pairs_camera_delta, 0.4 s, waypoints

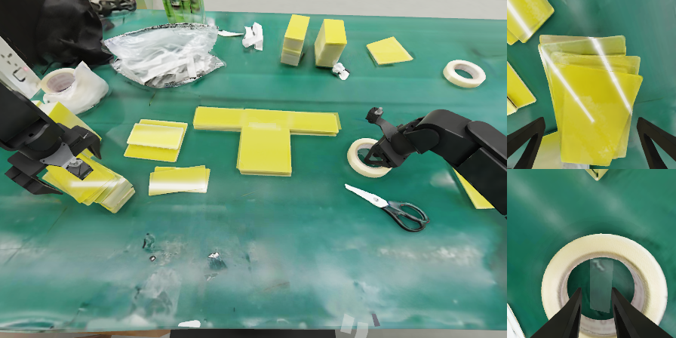R 319 -33 608, -25 28 93, 74 -57 37, 30. L -376 6 481, -2 51 86, -49 74 -45, 97. Base. Camera 525, 2 -49 -87

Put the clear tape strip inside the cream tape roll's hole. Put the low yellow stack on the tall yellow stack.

R: position x=+0 y=-23 z=-46 rotation rx=+1.1 ry=-0.2 rz=+0.4 grip=+14 | L: position x=+0 y=-10 z=-48 rotation rx=+1.5 ry=-0.1 rz=-0.7 grip=+1 | base forward=+0 left=+0 turn_left=+0.0
